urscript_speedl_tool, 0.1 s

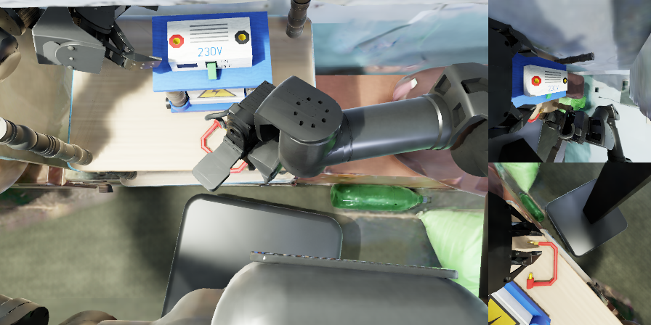R 4 668 115, -8 99 -15, -74 4 67, 32. L -140 507 308, 87 49 4, 5 0 -100, 100. Camera 730, 0 99 16, 100 0 0

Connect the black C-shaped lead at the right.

speedl(in_tool([0.009, -0.027, -0.013, -0.04, 0.07, 0.04]), a=5) # right
rq_move(177) # right
speedl(in_tool([0.000, 0.000, 0.000, 0.00, 0.00, 0.00]), a=5) # left
rq_move(11) # left
